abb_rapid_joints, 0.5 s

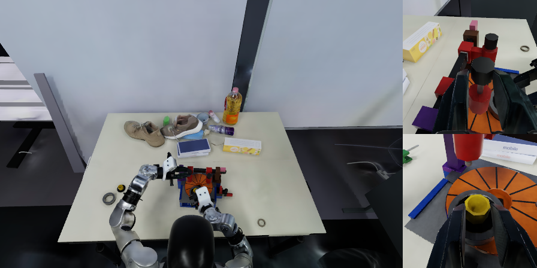R joints -38 -18 19 -34 67 67 -45, 323 6 119, 79 47 -39, 51 -86 0, 22. L joints -69 52 -29 17 -50 27 -59, 366 49 215, 28 -93 -26, -96 -28 -3, 21. Camera -84 -17 987, 66 2 -75, 7 -100 3
T_ROB_R: MoveAbsJ [-38.3,-18.0,18.7,-34.2,67.2,67.3,-45.2], vmax, fine, tool0;
T_ROB_R: g_MoveTo 21.8;
T_ROB_L: MoveAbsJ [-68.7,51.9,-29.0,17.3,-50.0,26.7,-58.7], vmax, fine, tool0;
T_ROB_L: g_MoveTo 20.7;

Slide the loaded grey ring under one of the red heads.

T_ROB_R: MoveAbsJ [-43.2,-14.9,21.5,-27.0,63.1,64.9,-43.4], vmax, fine, tool0;
T_ROB_R: g_MoveTo 0.0;
T_ROB_L: MoveAbsJ [-69.0,52.0,-28.8,17.3,-50.2,26.7,-58.8], vmax, fine, tool0;
T_ROB_L: g_MoveTo 0.0;
